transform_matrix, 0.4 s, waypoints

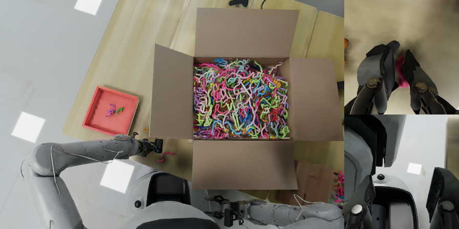R 38 -165 91, 7 99 -9, 100 -7 0, 61. L 303 108 7, 0 -45 -89, -100 4 -2, 5. Camera 295 6 1123, 17 -1 -99, 1 -100 1
right matrix: 0.004 0.997 0.074 0.038 0.093 -0.074 0.993 -0.165 0.996 0.003 -0.093 0.091; gripper: 0.061
left matrix: -0.044 -0.999 -0.003 0.303 -0.892 0.041 -0.449 0.108 0.449 -0.017 -0.893 0.007; gripper: 0.005

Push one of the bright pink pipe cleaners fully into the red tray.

right matrix: 0.003 0.997 0.074 0.038 0.092 -0.074 0.993 -0.165 0.996 0.004 -0.092 0.091; gripper: 0.062
left matrix: -0.046 -0.999 -0.002 0.303 -0.892 0.041 -0.451 0.108 0.451 -0.019 -0.893 0.071; gripper: 0.000
